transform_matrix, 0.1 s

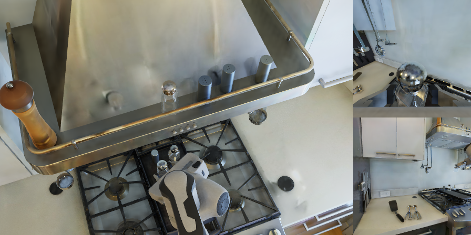R 498 -121 414, 77 40 -49, 45 -89 -3, 49. Camera -1 -2 1566, 50 -17 -85, -33 -94 -1
matrix: 0.454 0.448 0.770 0.498 0.198 -0.893 0.404 -0.121 0.869 -0.031 -0.494 0.414; gripper: 0.049

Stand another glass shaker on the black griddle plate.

matrix: 0.444 0.431 0.785 0.539 0.219 -0.902 0.372 -0.133 0.869 0.006 -0.495 0.377; gripper: 0.044
